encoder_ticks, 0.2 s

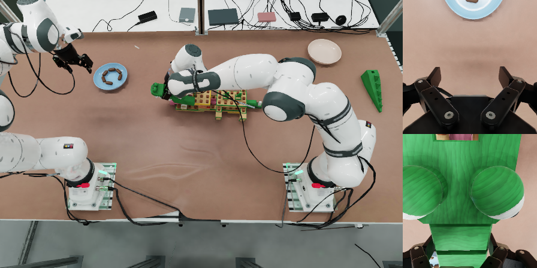R joints 59 46 -2 -83 27 154 128, 423 190 120, 8 46 -88, -100 6 -6, 78. L joints 6 -19 -2 -141 0 121 4, 431 553 267, 0 1 -100, -2 -100 -1, 88. Camera -268 -27 1087, 42 2 -91, 0 -100 -2
2720,2568,2026,1100,2359,3800,3507,78,2118,1831,2027,447,2043,3424,2097,88

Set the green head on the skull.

2713,2587,2030,1124,2361,3805,3499,38,2118,1831,2027,447,2043,3424,2097,89
